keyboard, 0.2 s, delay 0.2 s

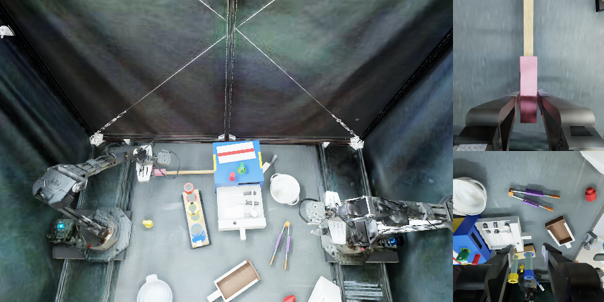R 291 958 214, -43 91 0, -2 -1 -100, 36. L -292 1190 484, 20 98 2, 6 1 -100, 20. Camera 1228, 1 90 44, 100 -2 0

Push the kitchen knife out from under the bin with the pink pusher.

L> a7 f2 s1 x20
